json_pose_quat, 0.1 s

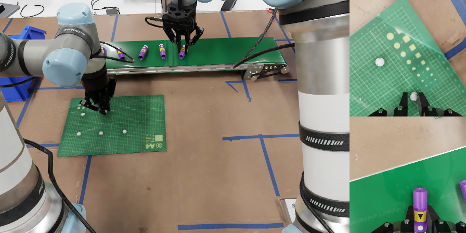R 627 -43 87, 0 -1 -100, 27 96 0, 19. L 427 215 18, 0 0 -100, 82 -57 0, 16. Camera -131 18 631, 65 -2 -76, -5 -100 -1
{"right": {"position": [0.627, -0.043, 0.087], "rotation": [0.000, 0.138, 0.990, -0.003], "gripper": 0.019}, "left": {"position": [0.427, 0.215, 0.018], "rotation": [0.001, 0.886, 0.463, -0.002], "gripper": 0.016}}

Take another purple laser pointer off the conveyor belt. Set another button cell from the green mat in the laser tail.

{"right": {"position": [0.628, -0.043, 0.089], "gripper": 0.000}, "left": {"gripper": 0.000}}
